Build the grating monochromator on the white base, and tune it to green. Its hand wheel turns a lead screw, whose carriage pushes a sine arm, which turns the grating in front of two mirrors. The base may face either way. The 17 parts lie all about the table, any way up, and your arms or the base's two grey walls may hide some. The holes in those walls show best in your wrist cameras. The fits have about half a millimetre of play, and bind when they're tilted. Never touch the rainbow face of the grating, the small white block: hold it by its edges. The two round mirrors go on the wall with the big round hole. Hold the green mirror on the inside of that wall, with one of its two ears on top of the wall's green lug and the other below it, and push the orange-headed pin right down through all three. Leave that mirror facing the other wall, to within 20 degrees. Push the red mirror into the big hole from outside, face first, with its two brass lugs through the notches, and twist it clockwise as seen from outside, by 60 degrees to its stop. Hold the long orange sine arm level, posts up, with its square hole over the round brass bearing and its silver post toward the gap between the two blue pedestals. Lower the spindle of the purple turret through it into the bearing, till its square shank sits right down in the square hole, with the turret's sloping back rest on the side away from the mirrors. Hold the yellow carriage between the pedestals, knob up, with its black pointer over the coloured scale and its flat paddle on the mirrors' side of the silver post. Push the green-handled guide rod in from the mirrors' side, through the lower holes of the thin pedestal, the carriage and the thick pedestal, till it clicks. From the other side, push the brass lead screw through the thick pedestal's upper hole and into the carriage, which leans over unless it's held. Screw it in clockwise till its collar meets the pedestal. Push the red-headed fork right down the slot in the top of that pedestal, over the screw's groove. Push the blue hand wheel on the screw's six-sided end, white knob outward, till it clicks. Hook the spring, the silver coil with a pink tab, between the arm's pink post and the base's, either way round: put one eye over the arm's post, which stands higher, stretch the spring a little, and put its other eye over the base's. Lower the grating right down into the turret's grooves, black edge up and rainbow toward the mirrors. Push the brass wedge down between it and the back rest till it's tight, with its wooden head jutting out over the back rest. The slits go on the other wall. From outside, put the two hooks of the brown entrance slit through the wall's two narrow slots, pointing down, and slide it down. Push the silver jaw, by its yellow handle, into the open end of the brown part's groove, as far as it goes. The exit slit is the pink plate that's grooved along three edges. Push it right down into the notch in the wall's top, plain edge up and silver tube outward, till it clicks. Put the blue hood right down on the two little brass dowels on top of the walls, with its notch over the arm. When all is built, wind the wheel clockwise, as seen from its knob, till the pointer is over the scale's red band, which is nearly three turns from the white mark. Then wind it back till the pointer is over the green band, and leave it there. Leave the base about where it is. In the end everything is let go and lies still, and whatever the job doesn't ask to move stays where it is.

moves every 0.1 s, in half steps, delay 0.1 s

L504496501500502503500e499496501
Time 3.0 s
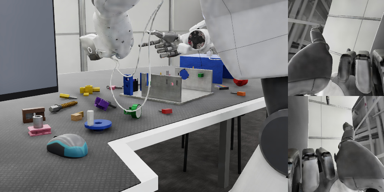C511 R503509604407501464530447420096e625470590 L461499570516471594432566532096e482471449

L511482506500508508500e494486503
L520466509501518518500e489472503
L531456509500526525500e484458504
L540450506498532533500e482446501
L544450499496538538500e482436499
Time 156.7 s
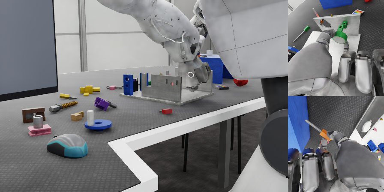C511 R550525611517598511540503408010e587404569 L544539557539519590542583464037e483468463

R499494479493502518493
R500494475491502520493
R499494473490502521493
R497496483494502514493
R500496483494502514493
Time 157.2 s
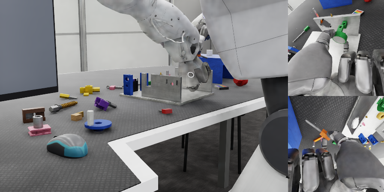C511 R550523605500600503538503407010e596402573 L544539557539519590542583464037e483468463

R499494476491502520493
R499494473491502523493
R500496483494500514493
R500496483494500514493
R499494476493502518493
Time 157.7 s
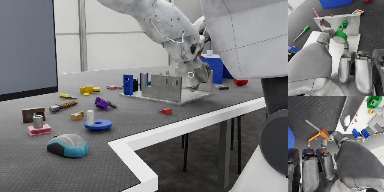C511 R550521599485599497536503407010e603403577 L544539557539519590542583464037e483468463

R499494473490502521493
R499496484494502514493
R500496483494502514493
R499496476491502520493e549522524
R499496473490502521493e558528527
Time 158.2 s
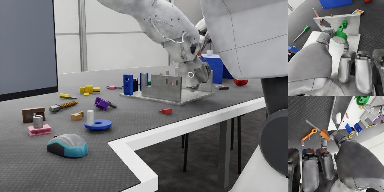C511 R550519594469595491534502406010e611406581 L544539557539519590542583464037e483468463

R500496483494502514493
R500496483494502514493
R499494476491502520493
R500494472490502521493
R501498482494502514493e548530514
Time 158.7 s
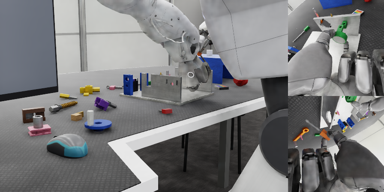C511 R550517588453587485532501405010e622412586 L544539557539519590542583464037e483468463

R500498483494502514493e554536514
R500494477491502520493
R499494473490502521493
R500498483493502513493
R500496483494502514493e554544503
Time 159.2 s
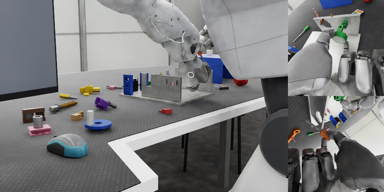C511 R551515583440577480531499405010e635422589 L544539557539519590542583464037e483468463

R499494476493502518493e576564500
R502496473490504521493
R500498483494502514493
R500496486496502513493
R500494480493502516493e547550487
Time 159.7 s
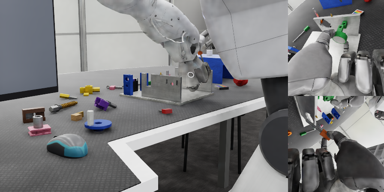C511 R551514577429566476530498405010e648434589 L544539557539519590542583464037e483468463

R501496479491502517493
R501498482493502516493
R501500490496502510493
R501498490497502508493
R499496487496500510493
